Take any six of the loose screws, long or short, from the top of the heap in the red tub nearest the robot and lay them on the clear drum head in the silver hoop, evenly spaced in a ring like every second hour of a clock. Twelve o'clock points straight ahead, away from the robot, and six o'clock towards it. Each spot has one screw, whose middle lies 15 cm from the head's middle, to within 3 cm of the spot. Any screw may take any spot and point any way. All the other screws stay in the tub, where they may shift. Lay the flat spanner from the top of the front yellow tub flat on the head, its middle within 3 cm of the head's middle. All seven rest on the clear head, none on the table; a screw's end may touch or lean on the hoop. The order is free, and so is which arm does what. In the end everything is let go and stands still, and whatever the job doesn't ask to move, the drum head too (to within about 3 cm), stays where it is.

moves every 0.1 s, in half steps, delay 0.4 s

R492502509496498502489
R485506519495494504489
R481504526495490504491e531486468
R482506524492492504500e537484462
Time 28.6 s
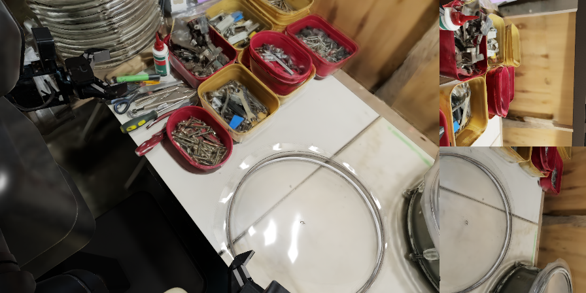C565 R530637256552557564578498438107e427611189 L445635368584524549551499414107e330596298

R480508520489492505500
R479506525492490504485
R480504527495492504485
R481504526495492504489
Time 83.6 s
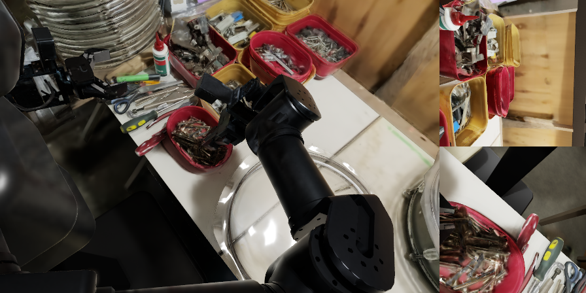C565 R494663329443582493518520596012e529591251 L445635368584524549551499414107e330596298

R488524497
R488520497498498499500
R488518497
R489516498
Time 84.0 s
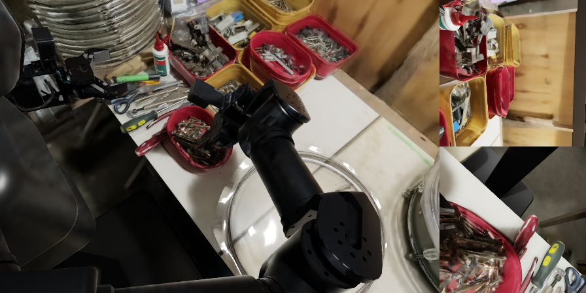C565 R490668329443582492515520597012e527594253 L445635368584524549551499414107e330596298

R492516497
R491516499
R491514499
R495512497
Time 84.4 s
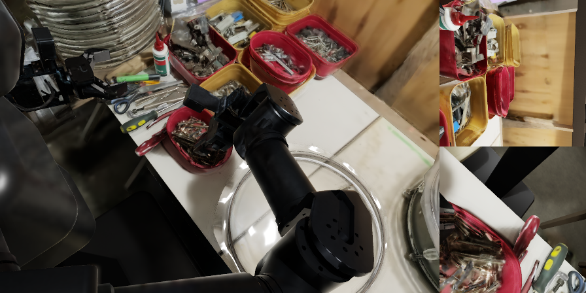C565 R488671329443582491515520597012e526595254 L445635368584524549551499414107e330596298

R498512496
R498512499
R498512499
R497512498
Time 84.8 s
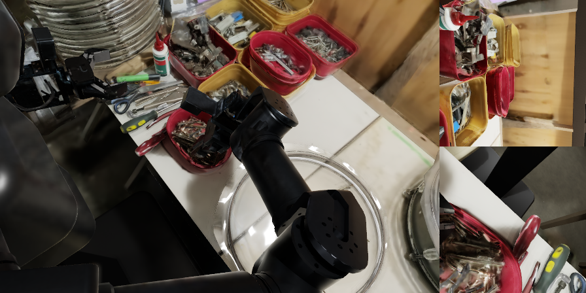C565 R486674328443582491515520597012e526597254 L445635368584524549551499414107e330596298

R498512496
R497510498
R499510497
R498510496
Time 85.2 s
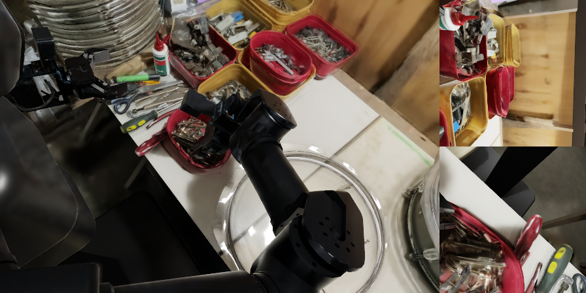C565 R486676328443582491515520597012e525597254 L445635368584524549551499414107e330596298

R498512496
R498512496
R499508497
R501504498500498500489
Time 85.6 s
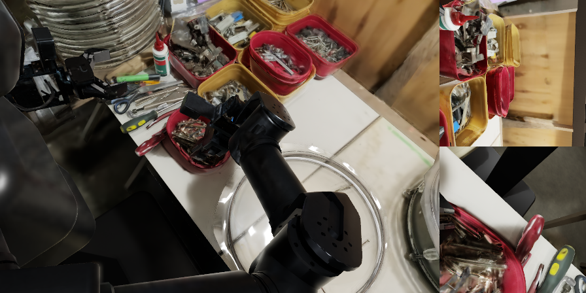C565 R485677328443582491515520597012e525598254 L445635368584524549551499414107e330596298

R501504498500498500489
R499504497500500500494
R499504497
R499504497
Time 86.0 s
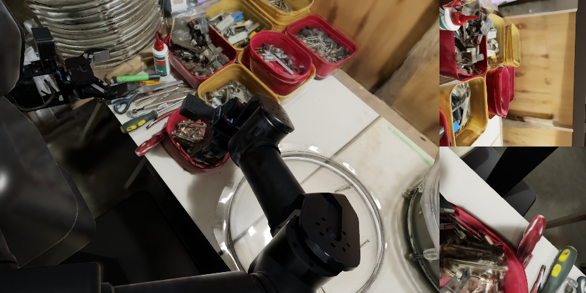C565 R485679328443582492514520597006e525599254 L445635368584524549551499414107e330596298

R499504497
R499504497
R499504497
R499504497
R499504497
R499504497
R499504497
R499504497
R499504497
R499504497
R499504497
R499504497
R499504497
R499504497
R499492497
R499480497
R500478500
R504472505
R503468507
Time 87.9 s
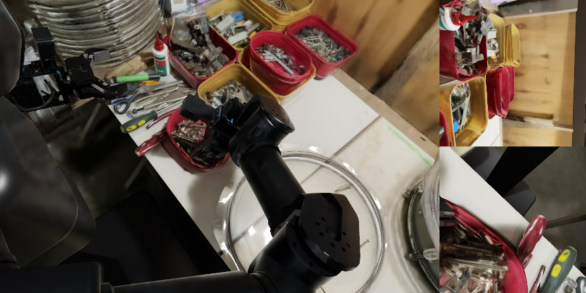C565 R485679327443582492514520597005e525598254 L445635368584524549551499414107e330596298

R503464507
R503464507
R503468507
R503468507
